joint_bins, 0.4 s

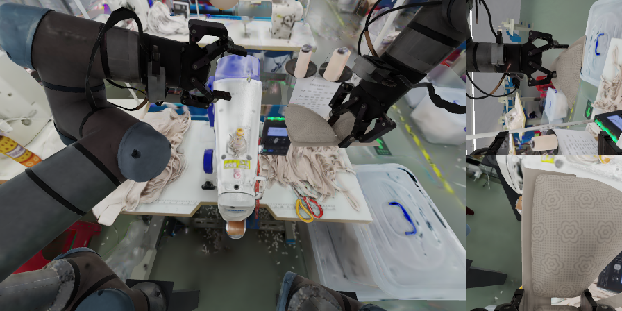R joints 71 -102 87 -64 -76 54, 385 -225 414, -9 28 -96, 96 29 0, 60. L joints 59 -106 110 -159 -128 -73, 421 12 539, 29 -89 -34, -11 32 -94, 88. Camera 79 0 745, 58 4 -81, 5 -100 -2

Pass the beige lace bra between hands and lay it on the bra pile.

160 149 89 140 138 158 59 128 128 128 128 128 128 255
